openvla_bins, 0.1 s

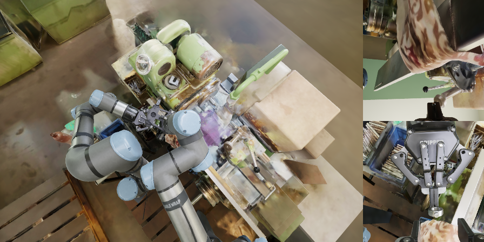R -94 22 757, -37 6 93, 39 -90 21, 42. L -131 27 845, 85 43 30, 38 -90 21, 3. Camera 1338, 0 -26 -97

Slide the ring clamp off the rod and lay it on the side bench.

128 128 128 128 128 128 122 119 126 139 128 121 130 1
